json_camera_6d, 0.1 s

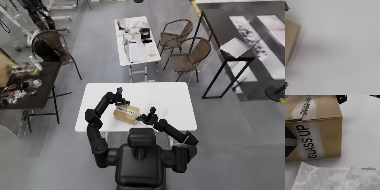R -46 229 1400, -65 11 75, 61 67 43, 0. L -195 102 1499, 13 36 92, 99 -10 -10, 107. Camera 1359, -1 -57 -83
{"right": {"position": [-0.046, 0.229, 1.400], "rotation": [0.457, -0.735, 0.501, 0.608, 0.669, 0.427], "gripper": 0.000}, "left": {"position": [-0.195, 0.102, 1.499], "rotation": [-0.056, -0.926, 0.374, 0.990, -0.099, -0.098], "gripper": 0.107}}

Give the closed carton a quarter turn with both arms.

{"right": {"position": [-0.064, 0.235, 1.391], "rotation": [0.456, -0.736, 0.501, 0.602, 0.669, 0.436], "gripper": 0.000}, "left": {"position": [-0.187, 0.101, 1.500], "rotation": [0.060, -0.923, 0.381, 0.985, -0.007, -0.171], "gripper": 0.107}}
